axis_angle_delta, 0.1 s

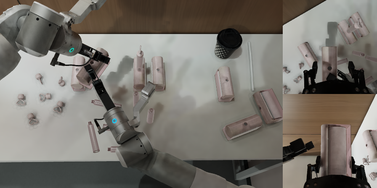R 524 141 180, 86 51 -2, -1 -2 -100, 62. L 557 127 248, 40 -22 -89, -48 -88 0, 69. Camera 146 3 872, 42 -1 -91, 1 -100 2

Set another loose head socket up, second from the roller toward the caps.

right position: 0.0 0.0 0.0; gripper: 2.1
left position: 1.0 0.1 -1.7; gripper: 7.0
